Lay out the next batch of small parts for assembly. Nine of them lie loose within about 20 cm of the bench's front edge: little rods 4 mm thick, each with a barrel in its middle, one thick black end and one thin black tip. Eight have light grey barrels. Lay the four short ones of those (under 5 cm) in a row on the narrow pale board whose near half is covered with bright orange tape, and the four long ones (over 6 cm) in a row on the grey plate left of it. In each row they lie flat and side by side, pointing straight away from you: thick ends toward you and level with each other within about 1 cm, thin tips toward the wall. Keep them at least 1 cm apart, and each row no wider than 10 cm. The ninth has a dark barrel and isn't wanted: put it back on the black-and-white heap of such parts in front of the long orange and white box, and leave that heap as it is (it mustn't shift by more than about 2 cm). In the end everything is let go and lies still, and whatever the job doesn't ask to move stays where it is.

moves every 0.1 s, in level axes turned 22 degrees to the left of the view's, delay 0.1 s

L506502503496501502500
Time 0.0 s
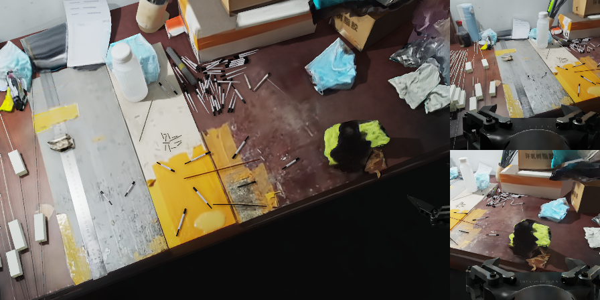C565 R591643296479559578597502525103e587596149 L427641301523557578595503469104e434607157

L512503506492502504500
L529506516484505510460e328395544
L541513522477507514460e274342622
L564539520461511519460e285312736
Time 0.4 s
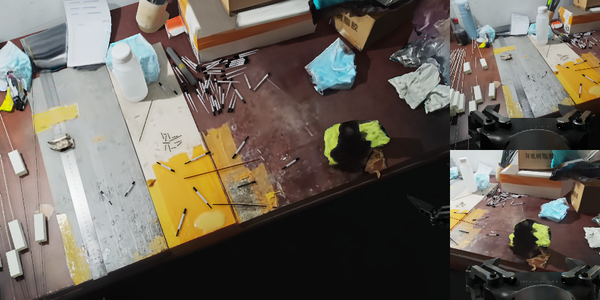C565 R591643296479559578597502525103e587596149 L430637309521564574594508467076e410596169

L584561520448513524460e358286838
L595582519439516529460e452288885
L583601516432515541464e547303891
L566608518435513548480e616337861
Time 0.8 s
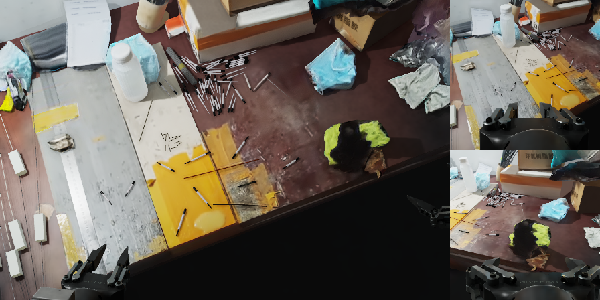C565 R591643296479559578597502525103e587596149 L456641318537577552585495447024e375562214

L568604526441514550492e670380822
L571584529454513543500e684419762
L581564527466512533500e681453700
L576543520478510522500e647479634
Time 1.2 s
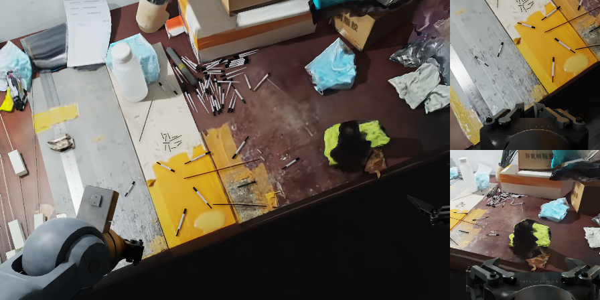C565 R591643296479559578597502525103e587596149 L461663323510599510580498441017e390534272

L558525512489507512500e599495573
L524509509498503504500e538501523
L498503504
L498501500
